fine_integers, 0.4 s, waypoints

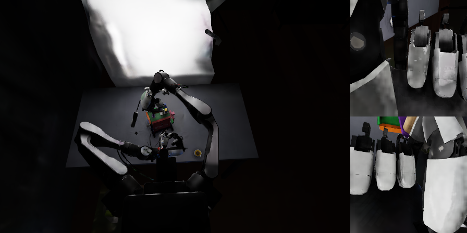R 430 29 188, -54 -44 -72, 6 -87 48, 0, tips 40 85 66, 40 61 72, 24 76 9, 40 74 -4, 55 72 -17. L 278 -64 150, 79 -5 -61, -31 -89 -34, 22, tips 33 -94 72, 32 -46 74, 19 -71 12, 33 -72 -1, 47 -71 -13. Camera -169 -33 1194, 48 -3 -88, -4 -100 1
43006,2947,18787,25238,-1114,-7666,0,3987,8546,6593,4040,6053,7178,2376,7581,868,4001,7444,-397,5485,7250,-1685,27792,-6352,14975,-25937,6540,-13007,2245,3278,-9439,7159,3221,-4552,7429,1877,-7110,1162,3306,-7196,-101,4719,-7111,-1337

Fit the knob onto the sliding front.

43060,2257,17087,24966,-1268,-7574,0,3986,8549,6595,4046,6009,7197,2383,7583,878,4001,7443,-397,5490,7251,-1677,29086,-6093,15842,-27126,2257,-14241,0,3277,-9452,7163,3221,-4545,7432,1877,-7110,1161,3310,-7196,-95,4718,-7111,-1337
